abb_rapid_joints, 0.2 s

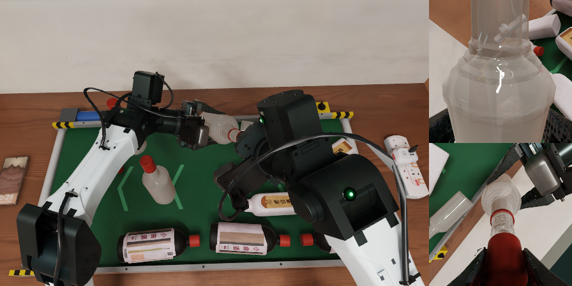R joints 26 83 105 -67 0 -115, 333 -90 377, 64 30 -71, 40 66 64, 28. L joints -17 117 104 -34 63 85, 436 -36 263, 5 -94 -35, -76 19 -62, 67. Camera 78 -37 843, 48 1 -88, -1 -100 -2
T_ROB_R: MoveAbsJ [26.0,83.2,104.9,-66.6,0.1,-114.6], vmax, fine, tool0;
T_ROB_R: g_MoveTo 27.9;
T_ROB_L: MoveAbsJ [-17.2,117.4,104.1,-33.7,63.2,84.9], vmax, fine, tool0;
T_ROB_L: g_MoveTo 67.1;

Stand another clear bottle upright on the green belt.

T_ROB_R: MoveAbsJ [26.4,83.4,103.3,-64.8,0.8,-114.0], vmax, fine, tool0;
T_ROB_R: g_MoveTo 0.0;
T_ROB_L: MoveAbsJ [-17.1,117.5,104.2,-34.0,63.0,84.8], vmax, fine, tool0;
T_ROB_L: g_MoveTo 26.1;
